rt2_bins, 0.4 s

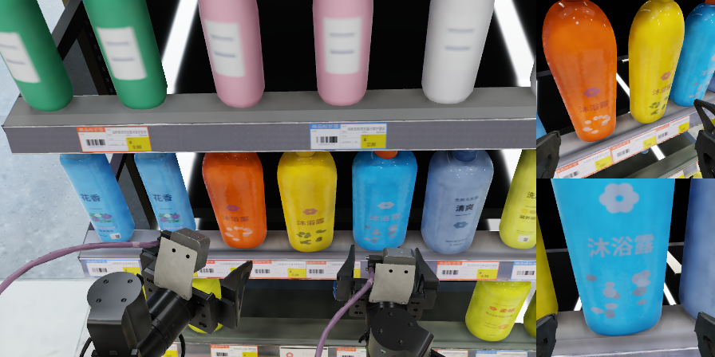R 263 -71 326, 100 -3 1, -3 -100 -3, 89. L 186 161 429, 89 -42 -19, -42 -91 2, 88. Camera -246 5 1077, 66 11 -74, 7 -99 -8

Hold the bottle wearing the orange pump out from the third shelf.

0 131 129 127 128 128 128 1 128 128 128 128 128 128 0
